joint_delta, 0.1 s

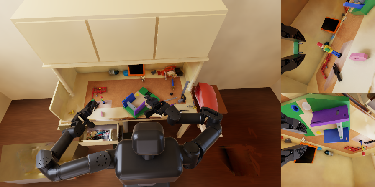R joints 107 -127 -92 -140 23 53 35, 491 -35 178, 72 45 -53, 43 31 85, 32. L joints -108 102 -128 -114 -74 4 3, 505 416 152, 92 -27 -28, 11 87 -48, 33. Camera -165 36 1249, 55 -2 -83, -5 -100 -1

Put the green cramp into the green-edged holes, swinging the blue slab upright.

R489503520531527343437499 L552492548535353477634467
